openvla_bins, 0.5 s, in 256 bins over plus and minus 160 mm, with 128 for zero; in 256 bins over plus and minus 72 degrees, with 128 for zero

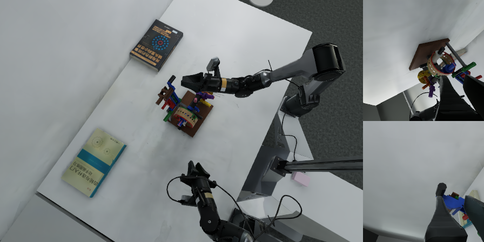R 11 -147 680, -99 -8 -11, -12 15 98, 33. L 48 170 697, -18 -58 80, -85 -31 -42, 27. Camera 876, 0 -26 -97

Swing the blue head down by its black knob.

128 128 128 128 128 128 90 123 136 117 142 135 115 71
